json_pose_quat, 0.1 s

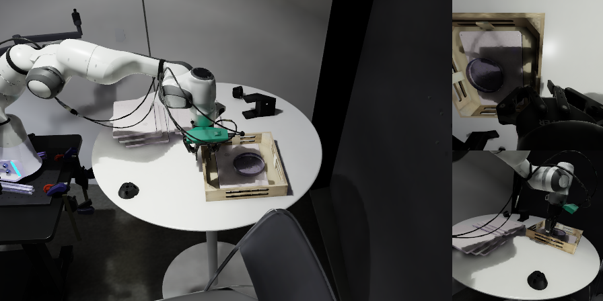R 748 -137 71, -3 1 -100, -99 -10 3, 44. Camera 828 -1202 1006, 0 76 -65, 100 0 0
{"arm": {"position": [0.748, -0.137, 0.071], "rotation": [0.005, 0.740, -0.672, -0.014], "gripper": 0.044}}

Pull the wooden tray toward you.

{"arm": {"position": [0.752, -0.140, 0.053], "rotation": [0.002, 0.740, -0.672, 0.001]}}
